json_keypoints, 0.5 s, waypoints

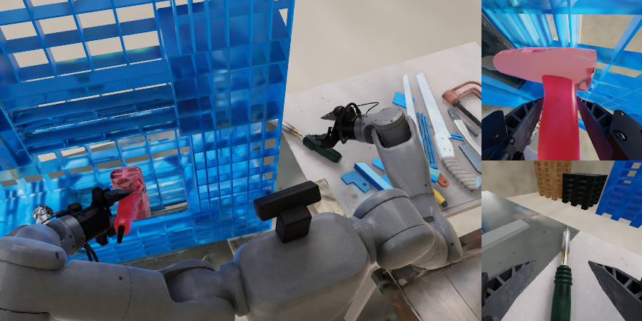R 482 -323 106, 70 45 -56, 55 -83 2, 82. L 343 243 248, 39 -83 -39, 39 -24 89, 51. Camera -310 234 1276, 53 -21 -82, -37 -93 0
{"right": {"points": [398.0, -376.3, 173.0, 453.8, -280.1, 104.9, 509.9, -365.1, 107.1]}, "left": {"points": [296.7, 342.7, 295.1, 356.9, 234.2, 279.5, 329.4, 251.0, 216.6]}}

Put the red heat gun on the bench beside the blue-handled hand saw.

{"right": {"points": [398.1, -376.4, 173.0, 453.9, -280.3, 104.9, 509.9, -365.2, 107.0]}, "left": {"points": [255.6, 336.9, 346.2, 323.4, 240.0, 323.2, 318.1, 243.4, 302.9]}}
